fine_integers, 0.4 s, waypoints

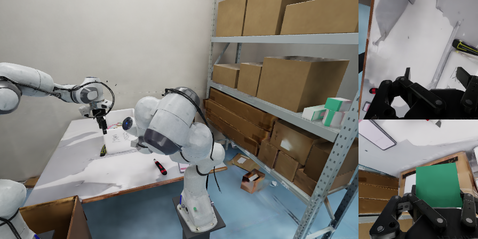R 405 -269 216, 58 -50 -65, 65 76 0, 71. L 483 50 277, 0 0 -100, 95 31 0, 88. Camera -607 -98 808, 86 -29 -41, -32 -95 0
40480,-26940,21574,8033,21566,-3698,7147,48281,4985,27653,18468,25393,-9,8821

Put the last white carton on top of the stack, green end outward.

41381,-39225,28856,9449,21153,-4392,3091,48283,4971,27658,18467,25392,-16,8840
